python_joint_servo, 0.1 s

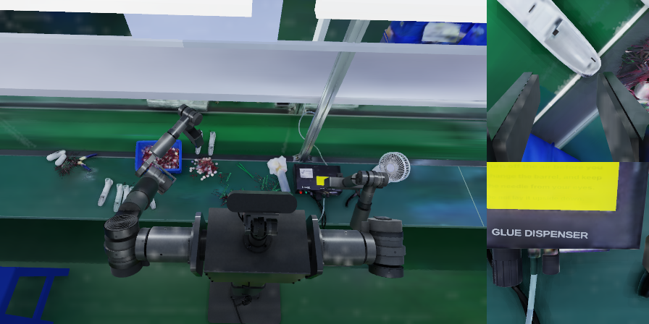R joints 114 -73 -77 -119 20 127 -2, 376 -418 113, 30 0 -95, -2 -100 -1, 80. L joints -138 -86 132 -63 -32 95 13, 633 304 76, 5 -3 -100, -74 -67 -2, 27. Camera -174 49 1324, 49 -1 -87, 1 -100 2
right.servo_j([1.983, -1.272, -1.346, -2.080, 0.341, 2.221, -0.029])
right.gripper.move(0.080)
left.servo_j([-2.403, -1.503, 2.309, -1.094, -0.561, 1.665, 0.227])
left.gripper.move(0.027)

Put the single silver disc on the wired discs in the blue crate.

right.servo_j([1.987, -1.277, -1.354, -2.077, 0.334, 2.220, -0.025])
left.servo_j([-2.380, -1.442, 2.364, -1.196, -0.622, 1.707, 0.484])
left.gripper.move(0.026)
